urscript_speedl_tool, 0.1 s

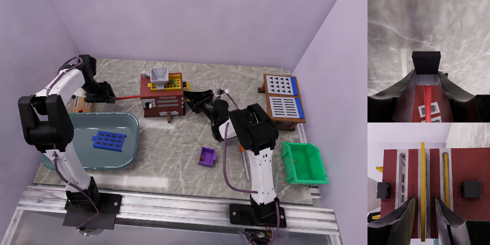R 19 746 566, -57 0 82, 0 100 -1, 27. L -321 765 558, -1 97 26, -6 -26 97, 25. Camera 849, 1 87 50, 100 -1 0

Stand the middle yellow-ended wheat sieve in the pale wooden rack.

speedl(in_tool([0.000, 0.000, 0.000, 0.00, 0.00, 0.00]), a=5) # right
rq_move(171) # right
speedl(in_tool([0.000, 0.000, 0.000, 0.00, 0.00, 0.00]), a=5) # left
rq_move(255) # left
